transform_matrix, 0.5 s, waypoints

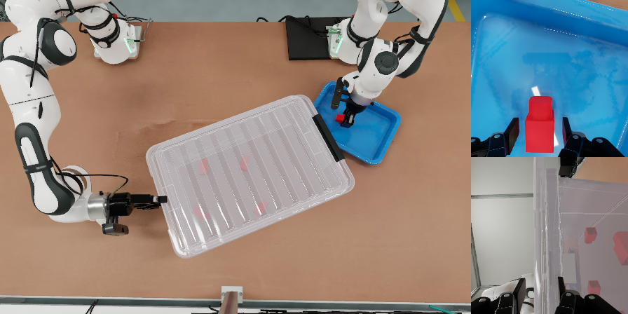R 704 -203 174, -9 100 0, 0 0 -100, 42. L 335 458 26, 0 0 -100, -95 31 0, 55. Camera 865 35 1058, -33 -2 -94, -1 100 -2
right matrix: 0.996 -0.001 -0.089 0.704 0.089 -0.003 0.996 -0.203 -0.001 -1.000 -0.003 0.174; gripper: 0.042
left matrix: -0.310 -0.951 0.004 0.335 -0.951 0.310 0.004 0.458 -0.005 -0.003 -1.000 0.026; gripper: 0.055

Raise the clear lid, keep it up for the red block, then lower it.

right matrix: 0.996 0.000 -0.090 0.703 0.090 -0.002 0.996 -0.202 0.000 -1.000 -0.002 0.174; gripper: 0.001
left matrix: -0.313 -0.950 0.000 0.334 -0.950 0.313 0.004 0.458 -0.004 0.002 -1.000 0.026; gripper: 0.000
